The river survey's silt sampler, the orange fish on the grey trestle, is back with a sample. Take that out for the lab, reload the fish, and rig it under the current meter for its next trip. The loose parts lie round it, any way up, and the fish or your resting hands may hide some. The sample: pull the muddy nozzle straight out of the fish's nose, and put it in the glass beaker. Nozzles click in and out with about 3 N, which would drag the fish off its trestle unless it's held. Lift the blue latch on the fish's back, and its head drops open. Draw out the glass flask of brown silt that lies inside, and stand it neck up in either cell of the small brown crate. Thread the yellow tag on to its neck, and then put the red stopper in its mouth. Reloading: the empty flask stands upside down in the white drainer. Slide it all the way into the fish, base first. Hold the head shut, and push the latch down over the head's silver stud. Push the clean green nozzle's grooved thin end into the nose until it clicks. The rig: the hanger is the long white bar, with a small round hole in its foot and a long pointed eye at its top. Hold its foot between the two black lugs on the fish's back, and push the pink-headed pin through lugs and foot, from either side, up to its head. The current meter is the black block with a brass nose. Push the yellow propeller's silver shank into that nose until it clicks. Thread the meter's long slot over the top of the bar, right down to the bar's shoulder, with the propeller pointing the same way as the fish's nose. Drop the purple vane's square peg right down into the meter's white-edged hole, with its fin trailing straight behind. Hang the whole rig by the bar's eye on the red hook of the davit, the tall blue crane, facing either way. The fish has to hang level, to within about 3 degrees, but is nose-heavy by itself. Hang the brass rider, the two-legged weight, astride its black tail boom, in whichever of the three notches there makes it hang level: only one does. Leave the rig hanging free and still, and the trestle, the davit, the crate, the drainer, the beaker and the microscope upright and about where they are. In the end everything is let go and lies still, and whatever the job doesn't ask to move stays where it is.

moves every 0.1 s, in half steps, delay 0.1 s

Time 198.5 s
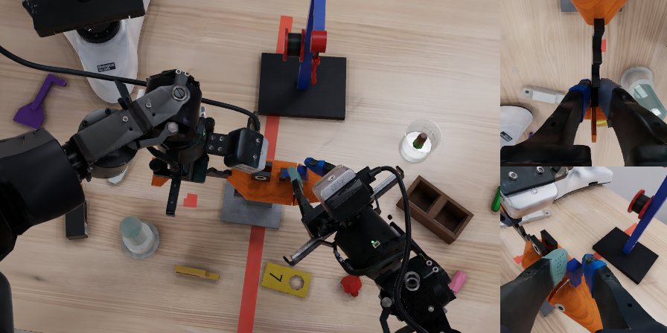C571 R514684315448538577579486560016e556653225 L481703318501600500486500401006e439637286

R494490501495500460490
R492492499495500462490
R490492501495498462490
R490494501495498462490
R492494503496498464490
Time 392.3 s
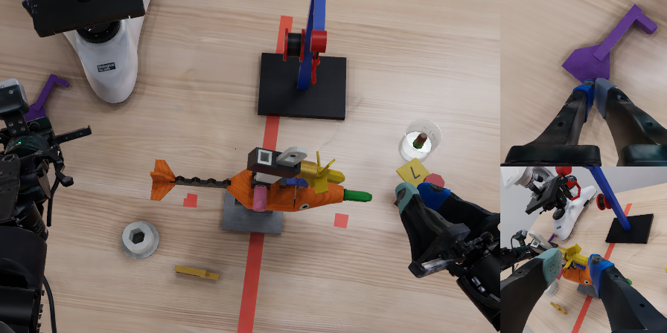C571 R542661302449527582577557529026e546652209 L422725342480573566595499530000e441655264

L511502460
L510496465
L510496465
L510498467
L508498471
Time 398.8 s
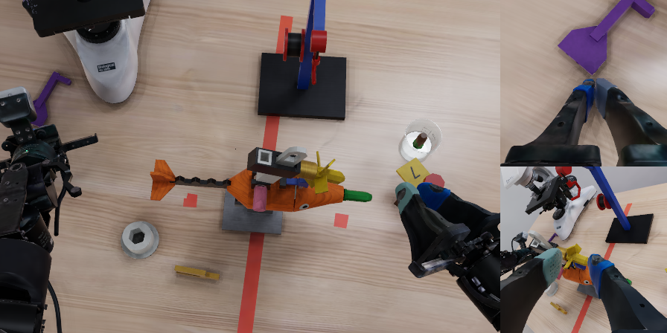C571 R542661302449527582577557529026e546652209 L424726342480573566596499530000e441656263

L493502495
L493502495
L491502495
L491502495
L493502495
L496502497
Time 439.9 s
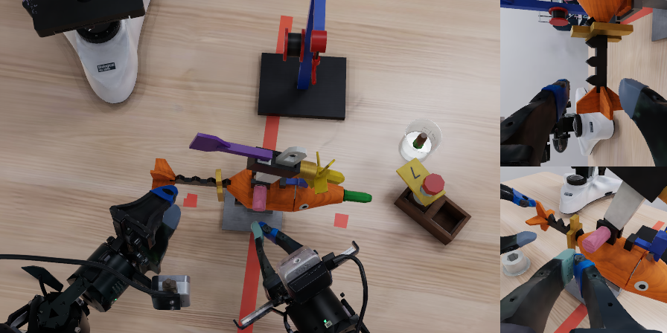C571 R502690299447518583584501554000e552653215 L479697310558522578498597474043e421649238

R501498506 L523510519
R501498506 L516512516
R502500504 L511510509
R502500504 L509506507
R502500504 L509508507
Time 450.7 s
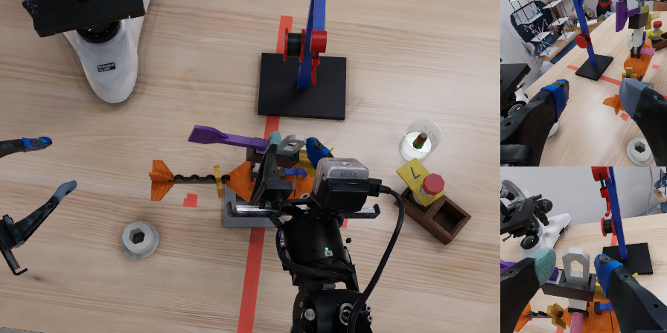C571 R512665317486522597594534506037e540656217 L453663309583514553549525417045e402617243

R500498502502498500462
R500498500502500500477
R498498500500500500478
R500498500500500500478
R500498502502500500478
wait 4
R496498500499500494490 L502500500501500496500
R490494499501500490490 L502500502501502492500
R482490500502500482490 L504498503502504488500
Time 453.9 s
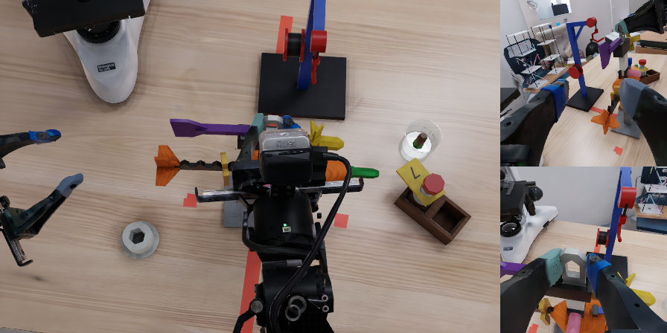C571 R507659320492527596600504507022e537659225 L455661311589489544546516413045e406630247

R502494502
hold
hold
hold
hold
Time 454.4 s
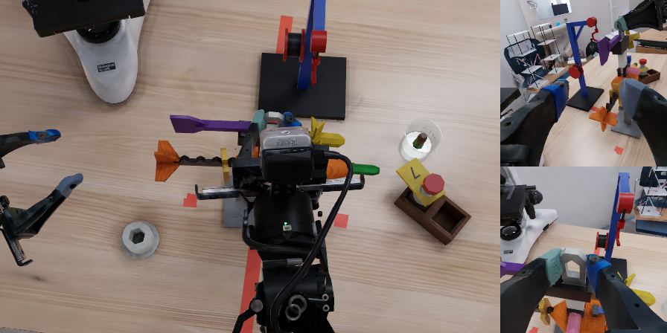C571 R507658321493526596600504507022e537659225 L455661311589489545546517413045e406630247

hold
hold
hold
hold
hold
hold
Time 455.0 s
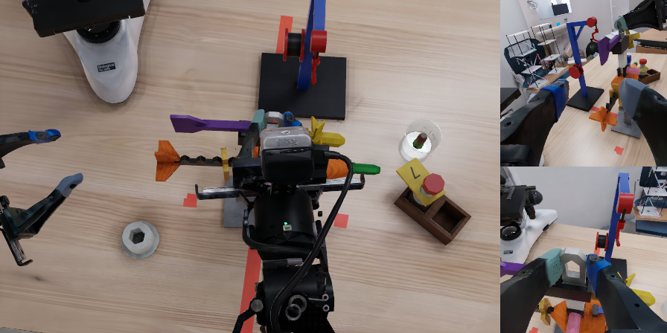C571 R507658321493526596600504507022e537659225 L455661311589489545546516413045e406630247

hold
hold
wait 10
R507502505
R514506512500500498490
R523506523
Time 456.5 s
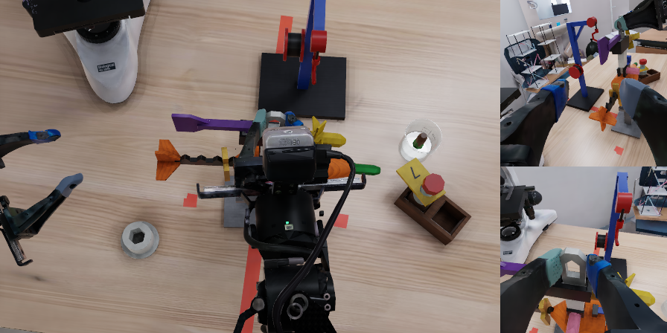C571 R508658321493526596600504506022e537659225 L455661311589489545546516413045e406630247

R528502529500500496490
R532498532
R530498531
R526506527
R521510526502502498490
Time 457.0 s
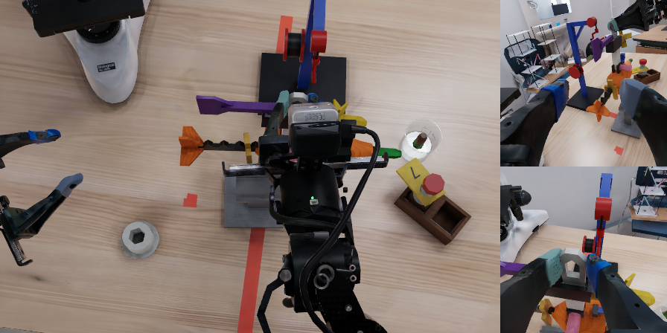C571 R514660327494527596600503506022e539659229 L455661311589489545546516413045e406630247

R519516520
R514516514e518498514
R509514511e518498512
R507510509
R505510507
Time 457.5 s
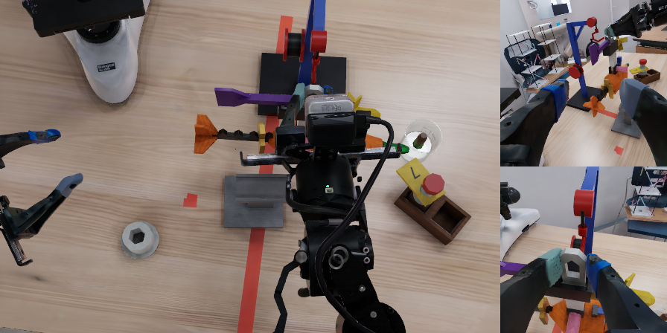C571 R518664331495526596600502505022e542659232 L455661311589489545546516413045e406630247

R505512507
R503508506
R505506507
R505504507
R505502505
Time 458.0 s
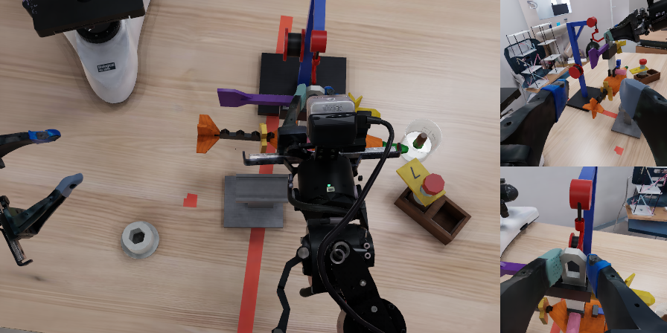C571 R519666332495526596600502505022e542659232 L455661311589489545546516413045e406630247

R502500504
R500498504
R500498504
hold
R500496502
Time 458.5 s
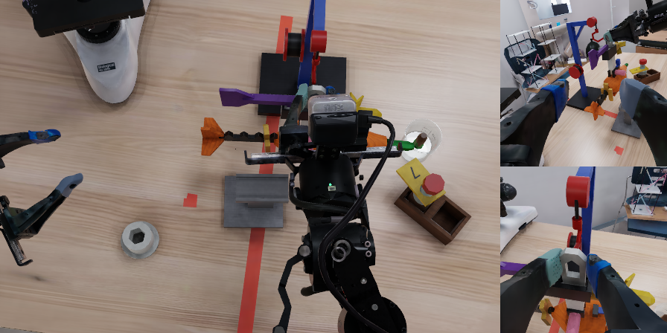C571 R519667332495527596600502505022e542659232 L455661311589489545546516413045e406630247

hold
hold
hold
hold
hold
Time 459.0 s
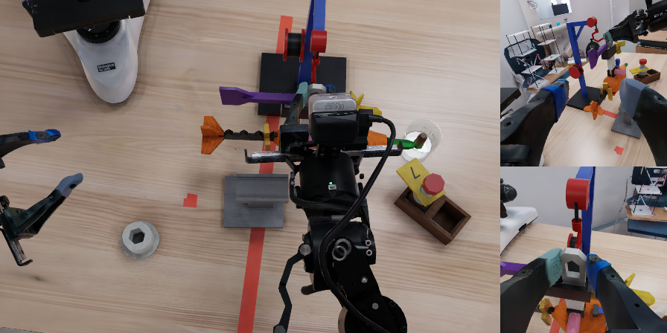C571 R519666333495526596600502505022e542659233 L455661311589489545546516413045e406630247

hold
hold
hold
hold
hold
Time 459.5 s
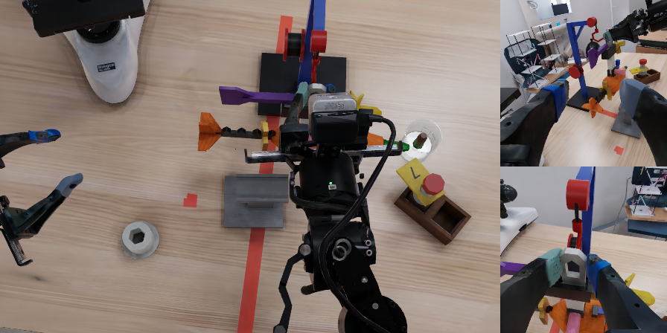C571 R519666333495526596600502505022e542659233 L455661311589489545546516413045e406630247

hold
hold
hold
hold
hold
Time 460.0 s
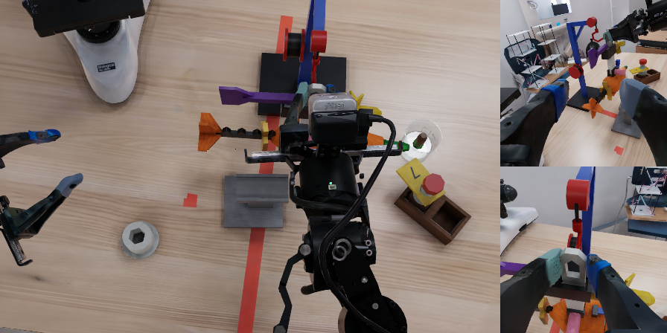C571 R519666333495526596600502505022e542659233 L455661311589489545546516413045e406630247

hold
hold
hold
hold
hold
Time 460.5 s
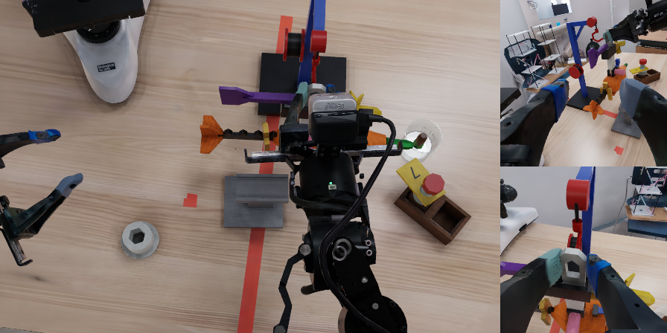C571 R519666333495526596600502505022e542659233 L455661311589489545546516413045e406630247

hold
hold
hold
hold
hold
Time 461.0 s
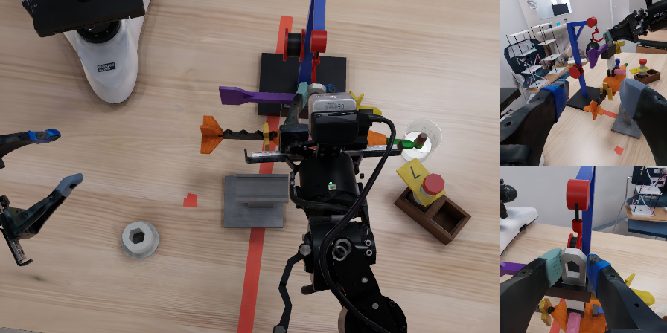C571 R519666333495526596600502505022e542659233 L455661311589489545546516413045e406630247

hold
hold
hold
hold
hold
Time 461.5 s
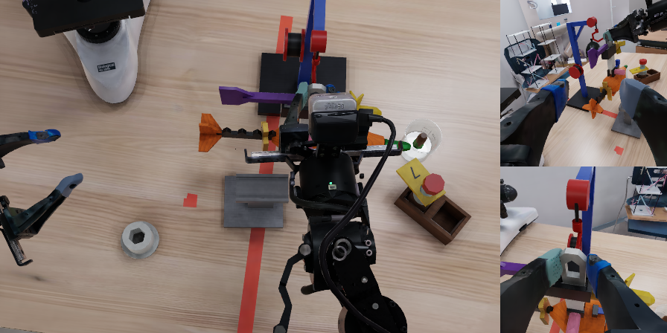C571 R519666333495526596600502505022e542659233 L455661311589489545546516413045e406630247

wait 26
R499500504
R497498508500498498490
R496498515
R496498517
R499504520
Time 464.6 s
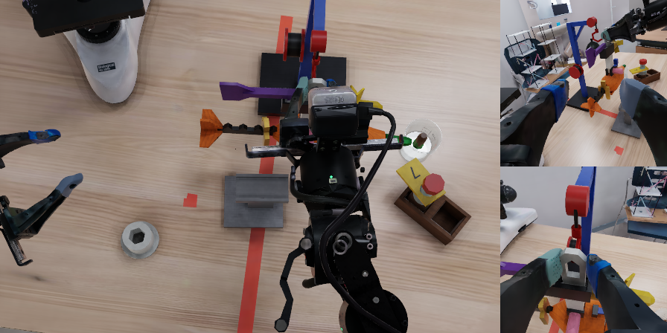C571 R520666334495526596600501505022e542659234 L455661311589489545546516413045e406630247

R497508521
R496510519
R498510516
R500508514e506498513
R500510512500500504490e508498513
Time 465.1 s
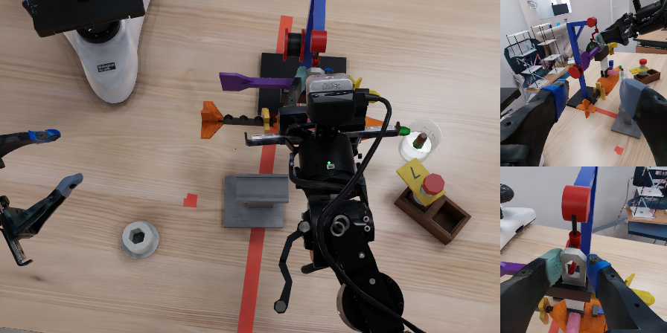C571 R519668339494527596600502506022e542659238 L455661311589489545546516413045e406630247

R500508512
R501508510
R501506508
R501506506500500502490
R499504504
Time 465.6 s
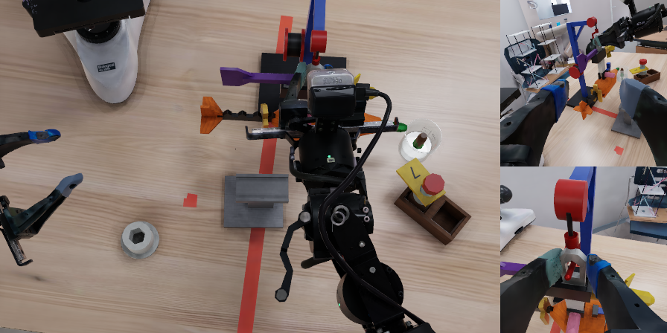C571 R519670341494526596600502506022e542658240 L455661311589489545546516413045e406630247

hold
hold
hold
hold
hold
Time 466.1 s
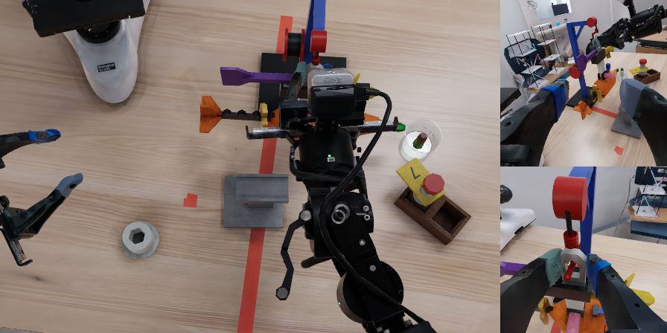C571 R519670341494526596600503506022e542658240 L455661311589489545546516413045e406630247

hold
hold
hold
hold
hold
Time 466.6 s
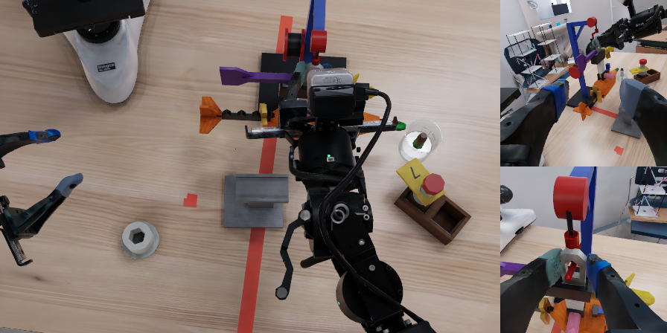C571 R519670341494526596600503506022e542658240 L455661311589489545546516413045e406630247

hold
hold
hold
hold
hold
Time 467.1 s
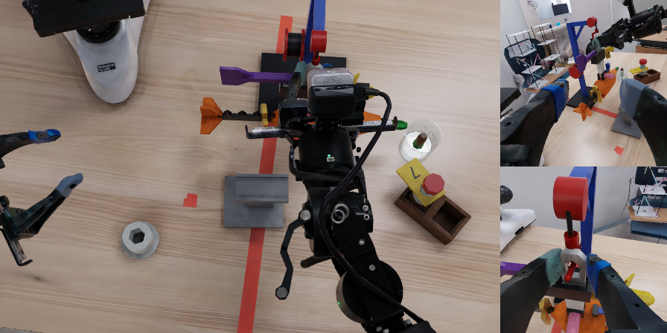C571 R519670341494526596600503506022e542658240 L455661311589489545546516413045e406630247

hold
hold
hold
hold
hold
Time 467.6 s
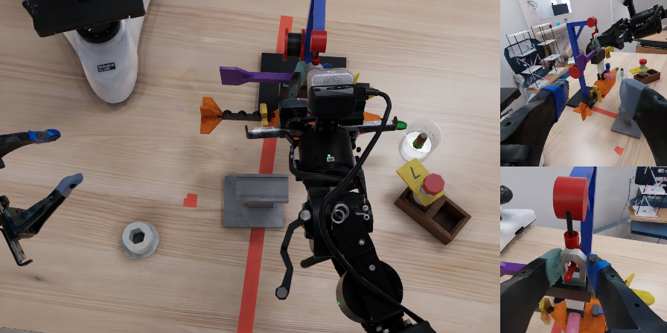C571 R519670341494526596600503506022e542658240 L455661311589489545546516413045e406630247

hold
hold
hold
hold
hold
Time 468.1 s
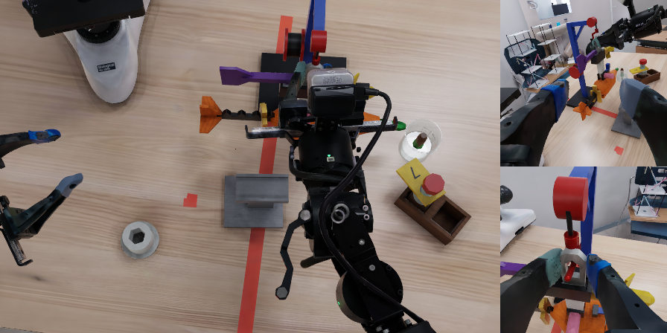C571 R519670341494526596600503506022e542658240 L455661311589489545546516413045e406630247

hold
hold
hold
hold
hold
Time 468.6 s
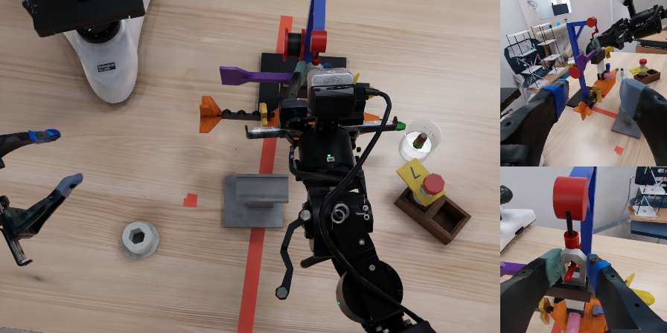C571 R519670341494526596600503506022e542658240 L455661311589489545546516413045e406630247

hold
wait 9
R502506500
R504510498498502502490
R504508498
R502506498
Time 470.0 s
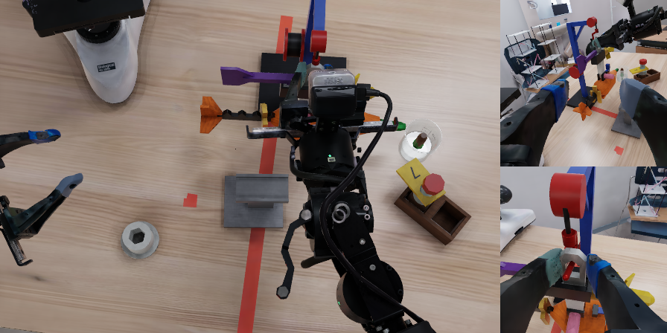C571 R519671341494526596600504506022e542658240 L455661311589489545546516413045e406630247

R502504498500500500517
R502504498500500500517
R502506498498502498513
R501520494492500499500
R499516494494500501500
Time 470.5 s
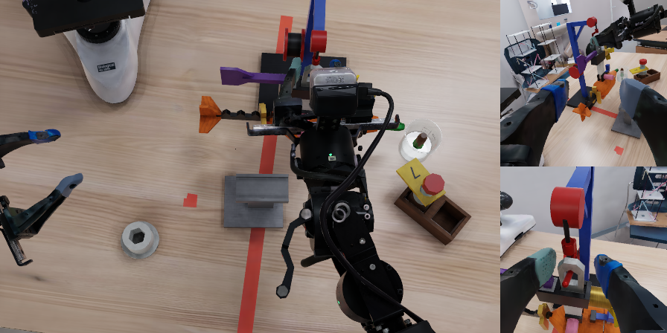C571 R520669342494524597600503505037e542658240 L455661311589489545546516413045e406630247

R501514496
R500510496
R500502488
R501498478498498498500
R502492466
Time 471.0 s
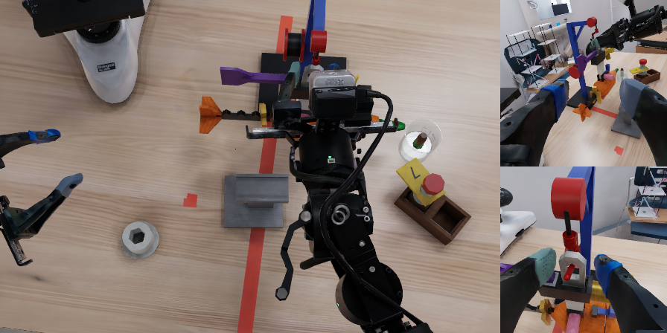C571 R519669340493525597600504506037e543658238 L455661311589489545546516413045e406630247

R504492453
R511490440500494500500
R520488431500488500500
R520496451500492498500
R529498454501488496500
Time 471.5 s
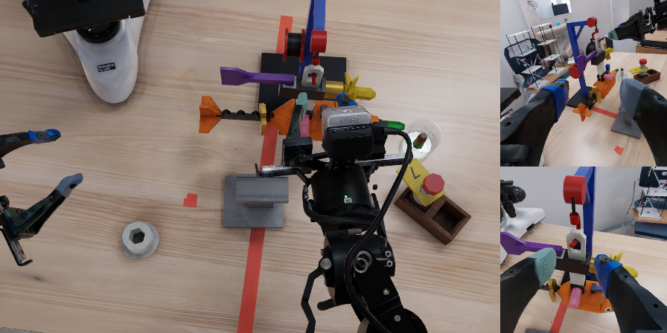C571 R522666327489525596599503511037e550656227 L455661311589489545546517413045e406630247

R533492445504478500500
R549490439504478498500
R548494436501476496500
R544492434501474494500
R544494436501476494500
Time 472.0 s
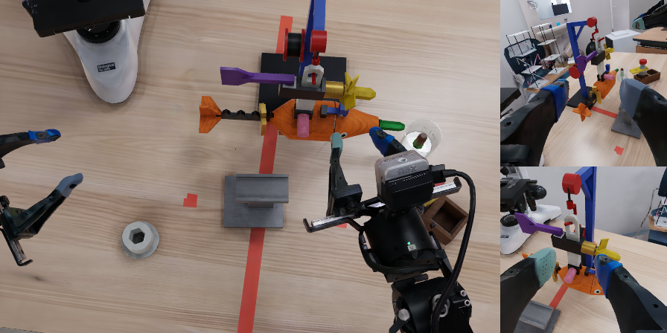C571 R531662314469519593595504531037e563646216 L455661311589489545546517413045e406630247

R539498443500480496500
R532502452498482496500
R525504461498484496500
R522504469498488496500
R519504473498492498500
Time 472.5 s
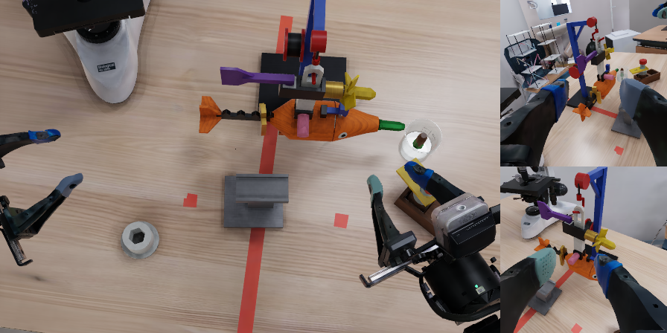C571 R538660304455518587589503545037e572633209 L455661311589489545546517413045e406630247

R512504484
R510504487500496498500
R510500487
R510500487500496498500
R508500487500494500500
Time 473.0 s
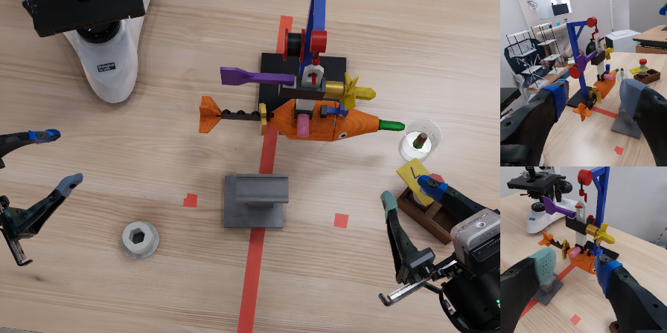C571 R540659301452518586588502548037e574629207 L455661311589489545546517413045e406630247

R510500487500494500500
R511500489
R507502493
R504502498
hold
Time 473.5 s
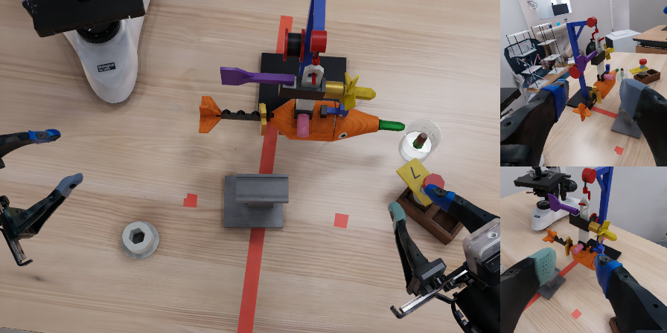C571 R541659298449518584586502551037e575626206 L455661311589489545546517413045e406630247

hold
hold
hold
hold
hold
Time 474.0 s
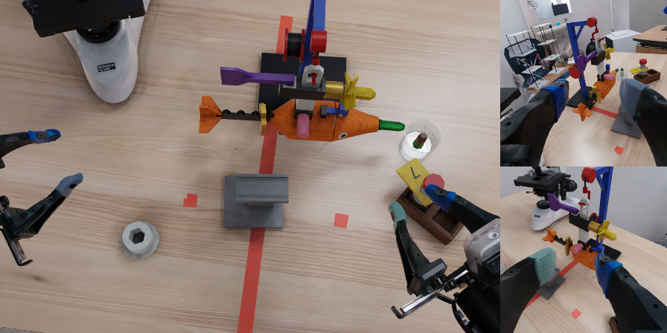C571 R541659298449518584586502551037e575626206 L455661311589489545546517413045e406630247

hold
hold
hold
hold
hold
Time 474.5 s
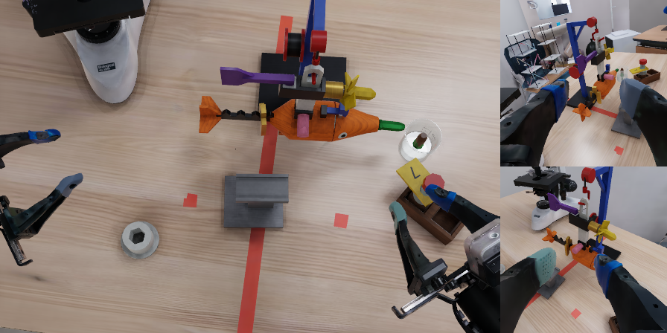C571 R541659298449518584586502551037e575626206 L455661311589489545546517413045e406630247

hold
hold
hold
hold
hold
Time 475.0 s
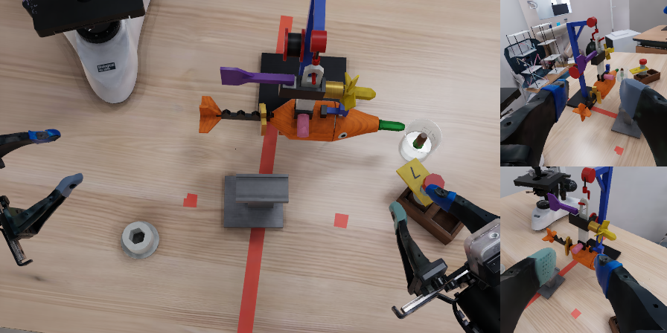C571 R541659298449518584586502551037e575626206 L455661311589489545546517413045e406630247

done
